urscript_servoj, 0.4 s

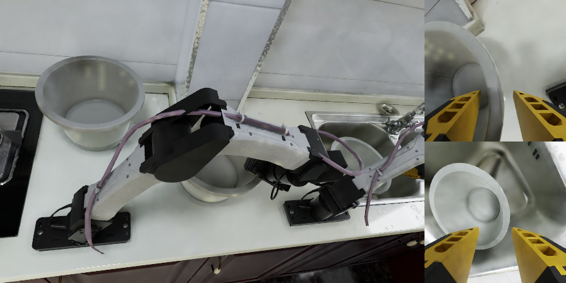R joints -78 127 96 -61 -14 -41, 128 -703 31, 23 9 -97, -57 -79 -21, 52. L joints -90 122 103 -66 -32 -58, 92 -119 118, 54 -7 -84, -44 -87 -21, 50. Camera -240 217 703, 56 -29 -78, -17 -96 23
servoj([-1.3552, 2.2180, 1.6802, -1.0718, -0.2383, -0.7159]) # right
rq_move(115) # right
servoj([-1.5642, 2.1262, 1.7966, -1.1539, -0.5624, -1.0130]) # left
rq_move(120) # left

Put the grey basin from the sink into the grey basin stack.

servoj([-1.3633, 2.3133, 1.6431, -0.9473, -0.2435, -0.7254]) # right
rq_move(112) # right
servoj([-1.5767, 2.1348, 1.8447, -1.2179, -0.5717, -1.0273]) # left
rq_move(115) # left
